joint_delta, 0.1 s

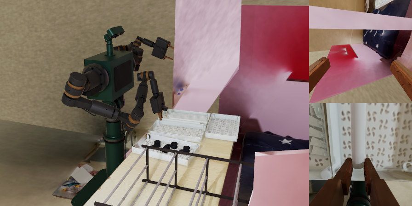R joints 153 -116 18 87 48 -117 -88, 328 15 64, 21 3 -98, 6 -100 -1, 12. L joints 16 -42 73 152 51 63 34, 254 497 373, 94 1 -35, -35 2 -94, 72. Camera 897 -1678 814, -32 88 -34, 94 34 0

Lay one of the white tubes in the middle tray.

R500505498506503499501488 L500500500500500500500499
